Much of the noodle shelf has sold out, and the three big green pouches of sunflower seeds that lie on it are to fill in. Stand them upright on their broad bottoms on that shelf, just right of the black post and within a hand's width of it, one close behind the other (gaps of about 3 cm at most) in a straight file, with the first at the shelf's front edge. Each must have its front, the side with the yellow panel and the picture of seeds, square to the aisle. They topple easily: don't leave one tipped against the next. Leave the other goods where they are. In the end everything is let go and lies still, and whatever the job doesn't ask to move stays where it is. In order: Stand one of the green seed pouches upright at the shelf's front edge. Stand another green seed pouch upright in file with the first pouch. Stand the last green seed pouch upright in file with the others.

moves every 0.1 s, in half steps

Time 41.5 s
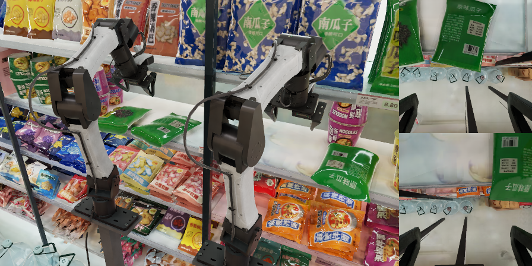C528 R565600447518589541589503455098 L450598502519589542591500458098

L495514504507512506500
L491528508516522513500
L488536512525534517500
L486526517534538518500
L487516525541540519500
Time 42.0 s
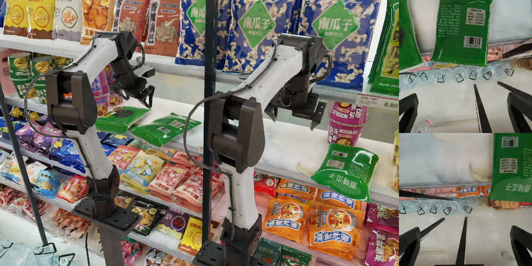C528 R565600447518589541589503455098 L448608501518589543583509445098

L491514530543542518500
L492518532543544518500
L492518532543544518500
L496516530543544518500
L499514529544546520500
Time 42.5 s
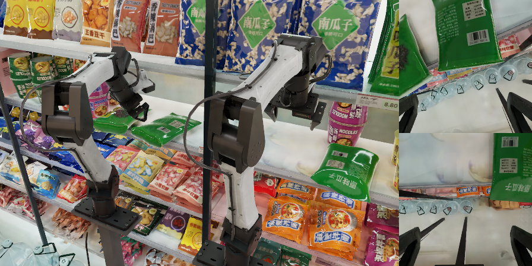C528 R565600447518589541589503455098 L445618503520583552565529430098

L500512530546546519500
L499514529546546519500
L501514528546544519500
L503512527546544519500
L505510526546544519500
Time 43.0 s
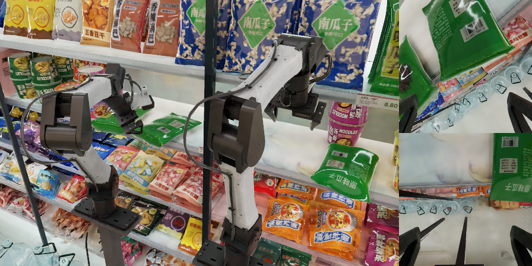C528 R565600447518589541589503455098 L444628505524576561542548423098

L505510526546544521500
L506512524546546521500
L508512523546546521500
L509512520546546521500
L511510519547544523500
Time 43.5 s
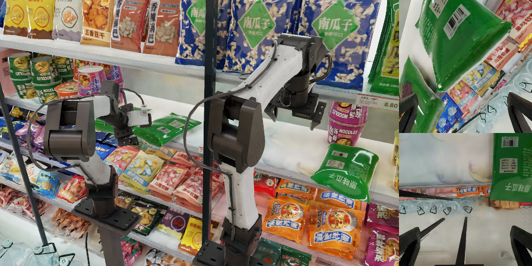C528 R565600447518589541589503455098 L443638506530568567516565426098

L511510515549544522500
L511508515549544522500
L509492516539534516500
L510488513539532516500
L512490512537530515500
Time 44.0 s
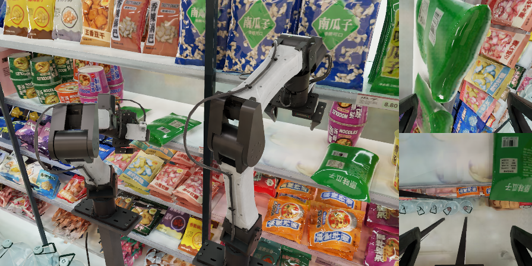C528 R565600447518589541589503455098 L443644506537559572494578438098

L509502505532528514500
L509496505526522509500
L508490508525520507500
L509492507522518506500
L508500503520518506500
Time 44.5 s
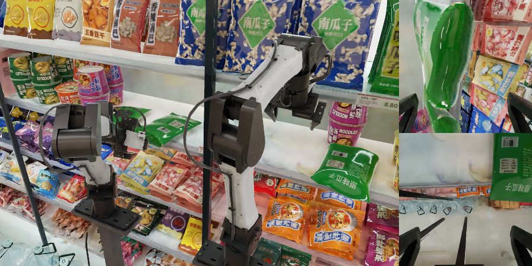C528 R565600447518589541589503455098 L443647506541554574483584448098

L507502501518518507500
L506502499521518508500
L507496501518516505500
L507492501514512503500
L506486504512508502500
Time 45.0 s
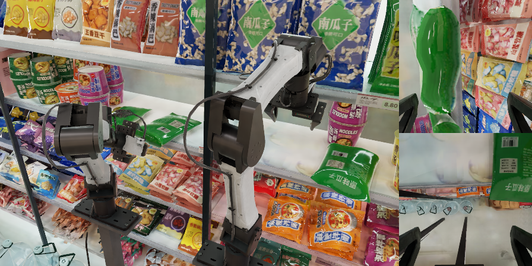C528 R565600447518589541589503455098 L444649505544552574476586454098

L506486504509506500500
L505490502508506499500
L505490502506504498500
L504492500506504498500
L503494501
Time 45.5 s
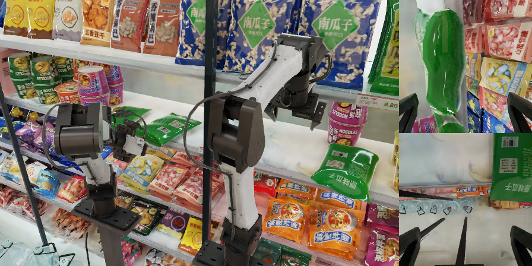C528 R565600447518589541589503455098 L444648506545549574475587458098

hold
hold
hold
hold
hold
L511492515506498498500
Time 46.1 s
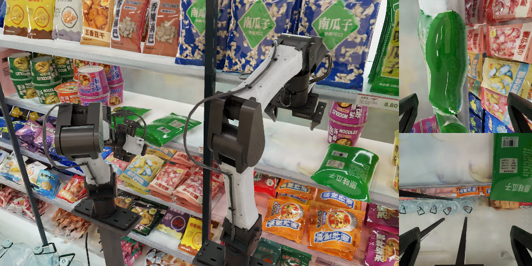C528 R565600447518589541589503455098 L445648506546548575475588459098

L524480529513496494500
L528482540518494490500
L526486545519492489500
L519490548521490489500
L516484552524490490500
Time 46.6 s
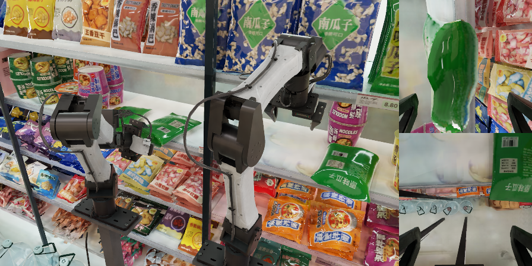C528 R565600447518589541589503455098 L450649511549541577479591465098

L515478550526492489500
L512474547528492490500
L510472539525492491500
L507476532523494492500
L507478527519494494500
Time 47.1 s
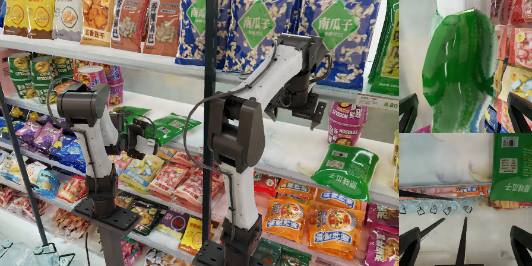C528 R565600447518589541589503455098 L453649517549531581483595474098

L506488524515494494500
L508492523513494494500
L507494521512494493500
L505492517510496493500
L504488514509496496500
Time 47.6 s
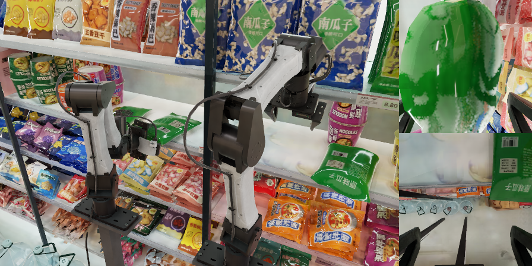C528 R565600447518589541589503455098 L454650520550526583486597478098

L502484510509496496500
L501488508506496498500
L501496506
L500500504
L500500504
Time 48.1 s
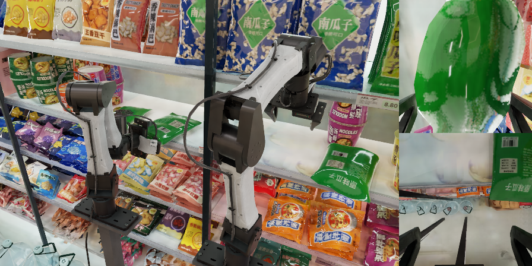C528 R565600447518589541589503455098 L454649521549523584487597481098

hold
hold
hold
hold
hold
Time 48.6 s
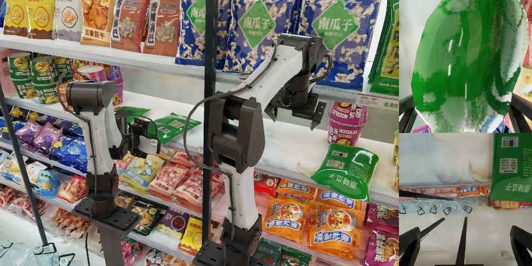C528 R565600447518589541589503455098 L454649521548523585487597481098

hold
L500500500500500500460
L500500500500500500460
L500500500500500500460
L500500500500500500460
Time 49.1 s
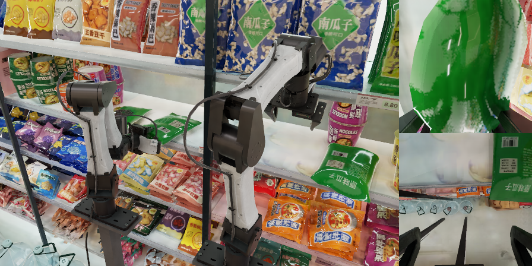C528 R565600447518589541589503455098 L454649521548523585487597481051

L500500500500500500460
L500498500500500500460
L500498500502500499460
L502498499500500500460
L503478501
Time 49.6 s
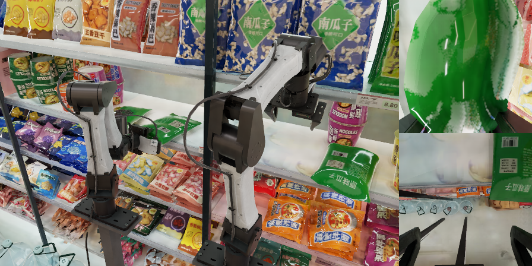C528 R565600447518589541589503455098 L454649521548523585487597480049

L502458504
L502422506
L504394509
L505410511504502498460
L503432512508502499460
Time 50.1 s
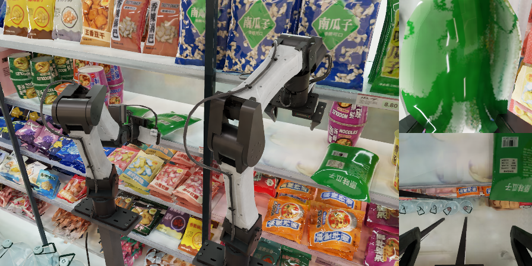C528 R565600447518589541589503455098 L454640520548528583487596475047

L503454512510502498460
L502456510513502499490
L503442516521502498490
L503438516523502497490
L503440516523502497490
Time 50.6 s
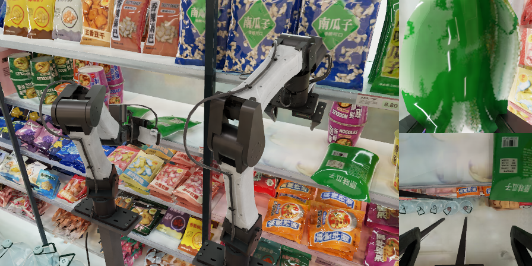C528 R565600447518589541589503455098 L454642520548531582487595471046

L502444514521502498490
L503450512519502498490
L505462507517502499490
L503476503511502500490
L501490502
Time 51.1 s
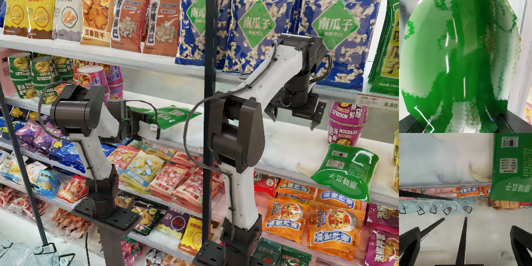C528 R565600447518589541589503455098 L455635522548524584487597480046

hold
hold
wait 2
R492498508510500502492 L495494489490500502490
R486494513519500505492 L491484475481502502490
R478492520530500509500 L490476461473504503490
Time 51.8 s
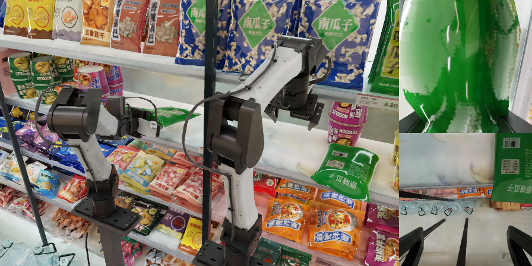C528 R565600447517589543589504455091 L455632521549523584487597480047

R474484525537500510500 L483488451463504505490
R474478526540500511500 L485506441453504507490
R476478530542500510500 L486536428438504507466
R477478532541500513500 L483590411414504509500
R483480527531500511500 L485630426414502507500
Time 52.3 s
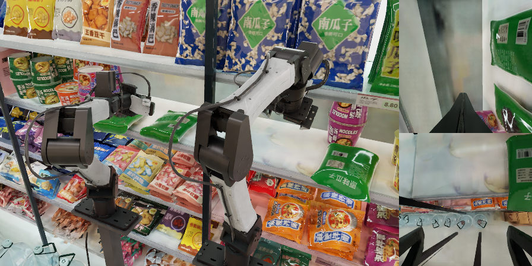C528 R560599450513579560589518457091 L452607514551522583485597484000

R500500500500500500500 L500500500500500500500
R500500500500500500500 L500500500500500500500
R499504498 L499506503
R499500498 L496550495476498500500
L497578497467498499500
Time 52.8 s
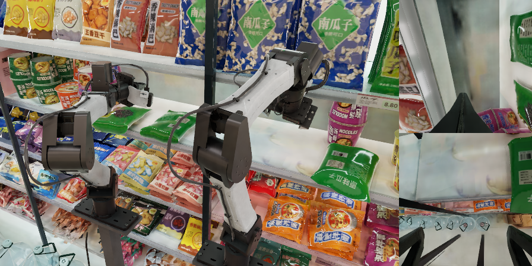C528 R560599451513578562588520457091 L452595514552510585484599498000

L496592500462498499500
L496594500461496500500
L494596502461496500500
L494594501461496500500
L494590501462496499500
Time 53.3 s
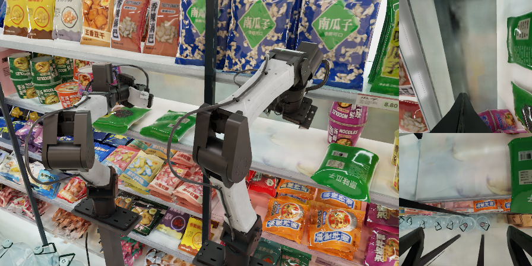C528 R560599451513578562588520457091 L452598514552513584484599494000

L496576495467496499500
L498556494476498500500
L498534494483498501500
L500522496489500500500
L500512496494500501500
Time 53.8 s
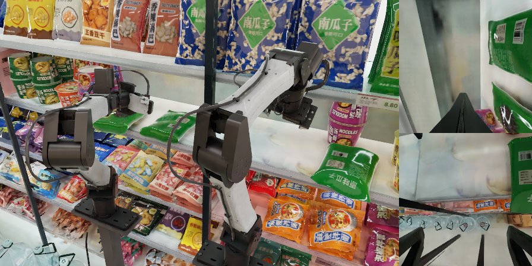C528 R560599451513578562588520457091 L452606514550523583484597482000

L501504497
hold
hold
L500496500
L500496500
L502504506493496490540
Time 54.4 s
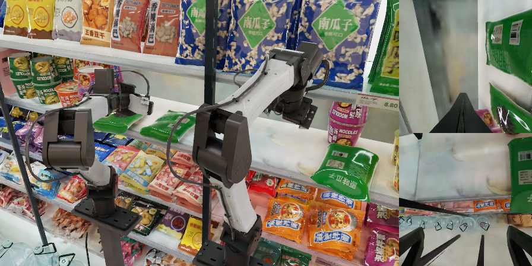C528 R560599450513578562588520457091 L452607513550525583484597481006

L504510509484490479540
L504518514477484467540
L505522515472480462540
L503524516472478460540
L501518517473476457533
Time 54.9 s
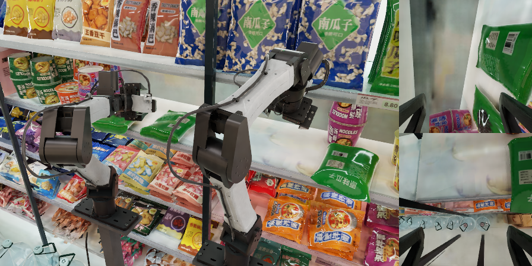C528 R560599450513578562588520457091 L453612515547529583503594465085

L501518517473474457517
L504518518473474457507
L504518518475474457500
L504518518475474457500
L503518516475474457500
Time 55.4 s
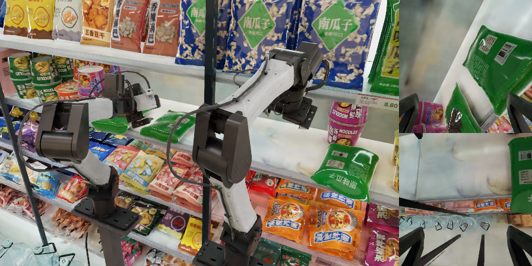C528 R560599450512578562588520457091 L454617517542535584530582451097

L505516517475474457500
L505518517475474457500
L507518517475472457500
L507520517475472457500
L509518516476472456500
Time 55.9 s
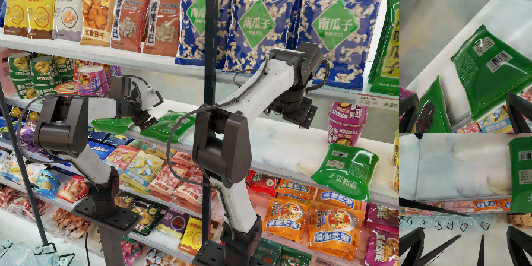C528 R560599450512578562588520457091 L456623519539541583555561444097

L507518517477472458500
L509518516477472458500
L510518518477472458500
L512518517477472458500
L512516519477472458500
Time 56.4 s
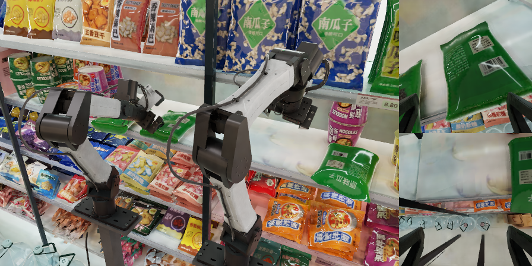C528 R560599450512578562588520457091 L457629520536547581574538445097

L515514520479472457500
L517512525479472457500
L520508531481470456500
L529502553485474461500
L536494574492478466500
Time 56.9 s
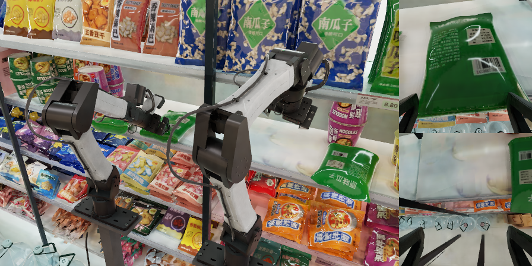C528 R560599450512578562588520457091 L461638523534556575588508454097

L530476570500484476500
L525476568508488483500
L522476560512492488500
L524484561512496493500
L520490552513498494500
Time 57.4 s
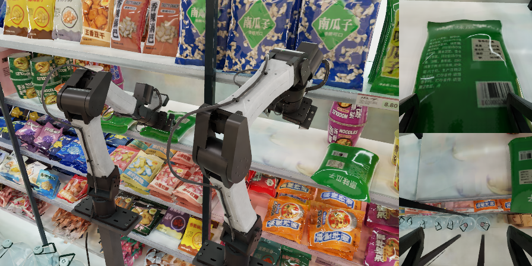C528 R560599450512578562588520457091 L466641532534556575591500459097

L517490543513498494500
L513496534512498497500
L512500528508498499500
L509504520506500499500
L505510517
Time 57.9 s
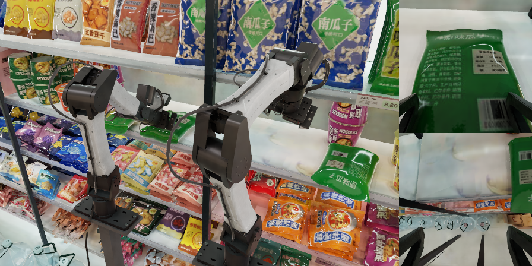C528 R560599450512578562588520457091 L467642536535552578591500459097

L504516514
L503520512
L501520506
L499520503
L500520500
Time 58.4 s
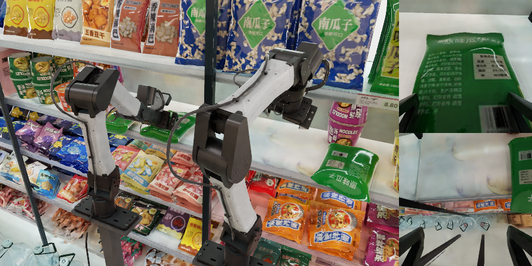C528 R560599450512578562588520457091 L468642538535550579591500459097

L500520500
L500520500
L499520498
L498518496494498502500
L498518494494498502500
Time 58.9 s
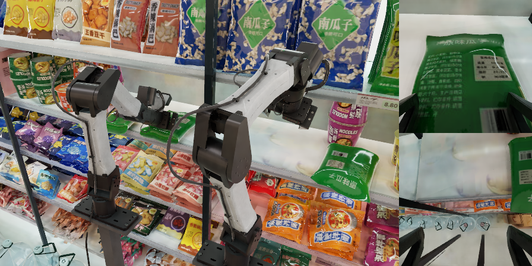C528 R560599450512578562588520457091 L468642539535549580591500459097

L498516494494498502500
L498516494494500502500
L496516495494500502500
L498514494494500502500
L498514494494500502500
L496514495494500502500
L498512494494500502500
L498512494494500502500
L498512494
L496512495
L498510494
L498508496
L498508496
L498508496
L498508496
L498508496
L498508496
L498508496
L498506496
L498506496
L498506496
L497506497
L498506496
L498506496
L498506496
L498506496
L498504496
L498504496
L489502481
L482504464
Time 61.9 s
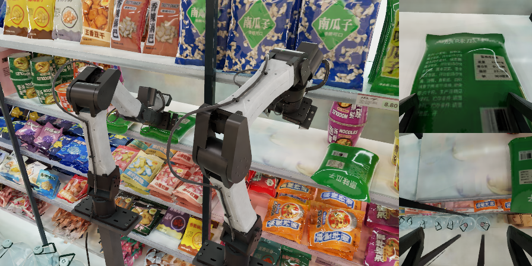C528 R560599450512578562588520457091 L468642538535550579592500460097

L475504448
L471506438
L477508451
L482510464
L490510478
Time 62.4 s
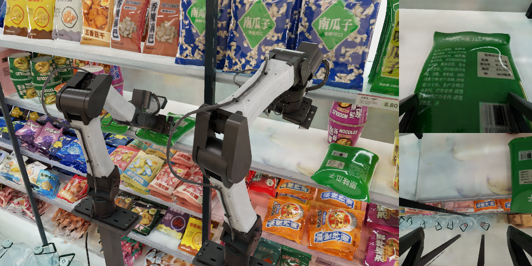C528 R560599450512578562588520457091 L465642530534549580592500461097

L493510483
L494488487
L494466487
L486444469502508510500
L479424457511516515500
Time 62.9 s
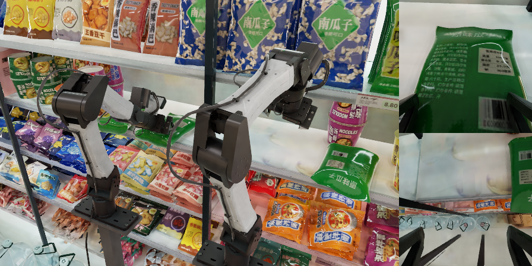C528 R560599450512578562588520457091 L463641527533555577592501460097

L476422456520524522500
L480426465531530526500
L492426477540536526500
L497428484544540527500
L498432486547540528500
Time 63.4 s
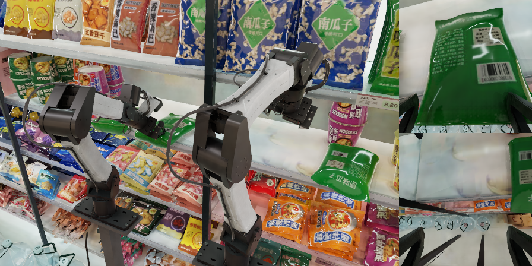C528 R560599450512578562588520457091 L457638517535558574582520446097

L497434488547540528500
L499440487548540529500
L498446490546540530500
L500454491547540532500
L504450498550540530500
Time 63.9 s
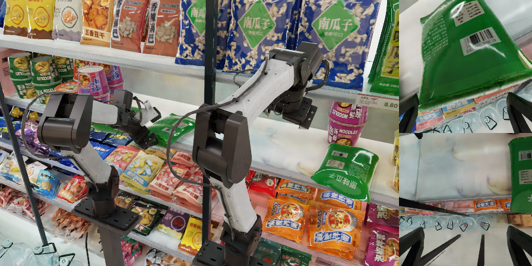C528 R560599450512578562588520457091 L454644510538562568562538431097

L509426511561542526500
L510414522568544525500
L510414524569544524500
L511416526569544524500
L512416528571544524500
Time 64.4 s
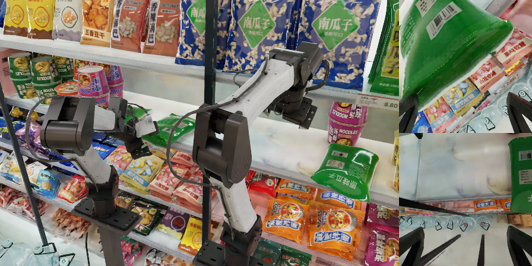C528 R560599450512578562588520457091 L452650505542564564535554423097

L512412532574544525500
L511412535575544526500
L511414535575544526500
L510416533575544526500
L510420533575542526500
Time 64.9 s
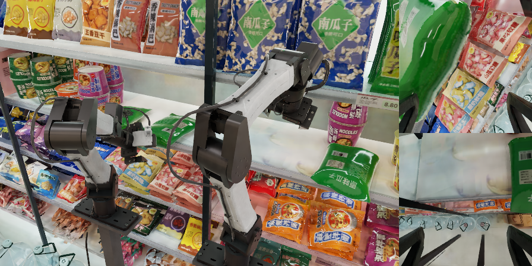C528 R560599450512578562588520457091 L451654502546564562506567426097

L508420534574540525500
L510418537572538521500
L509414540569534518500
L509414542568532516500
L509418542564530516500
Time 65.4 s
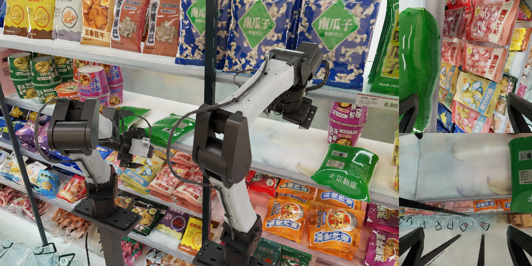C528 R560599450512578562588520457091 L450656500549562561482576437097

L507424541563528514500
L508422543559524511500
L508420543554518505500
L509414546550512500500
L508410549549508496500
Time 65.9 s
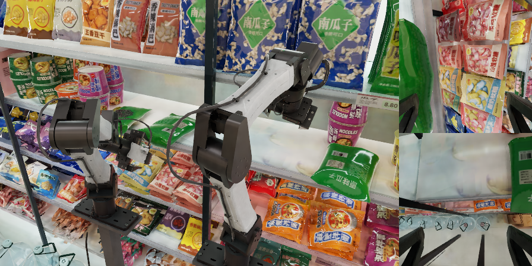C528 R560599450512578562588520457091 L450658499551562560471578445097

L508412549546508495500
L507412547545506493500
L505416546541506495500
L503426542538504497500
L501440537530502500500
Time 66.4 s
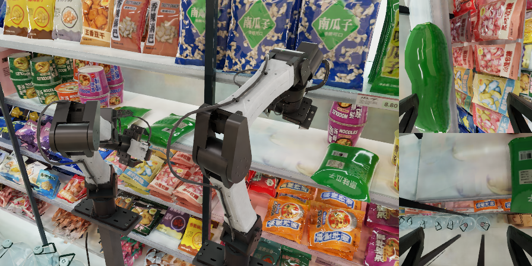C528 R560599450512578562588520457091 L451652501554554564471584454097

L498452531524500500500
L498464525518498501500
L497478519513498501500
L498488510507498501500
L498496505
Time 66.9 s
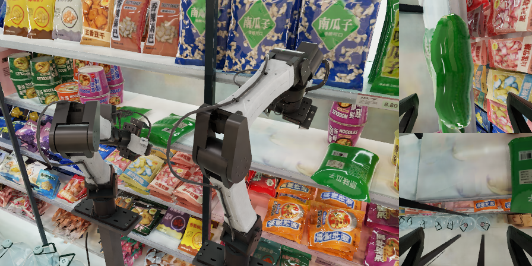C528 R560599450512578562588520457091 L451647505554547569471588463097

hold
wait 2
L498504501
L498504501
L497504499
hold
